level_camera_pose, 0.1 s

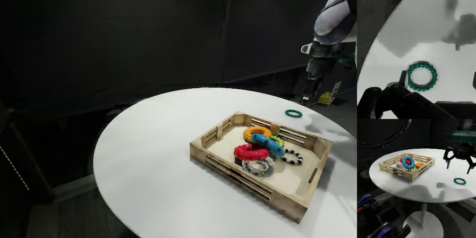R 488 291 610, 0 100 -1, -73 0 -68, 88. Camera 369, -2 49 87, 100 4 0
R622573402500600499427500432088

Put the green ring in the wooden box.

R621576408500600500428499431088
